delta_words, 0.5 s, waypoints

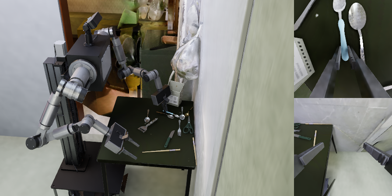R -59 1140 1160, 77 62 -11, -11 -4 -99, 92. L 139 1307 1747, 27 96 -11, -66 10 -74, 15. Camera 1322, 0 56 83, 100 0 0

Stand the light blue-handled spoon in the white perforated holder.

R left 1 down 3 away 1 tipaway 0 L left 9 up 44 near 11 tipaway 2 cw 5 tipright 3 close 15
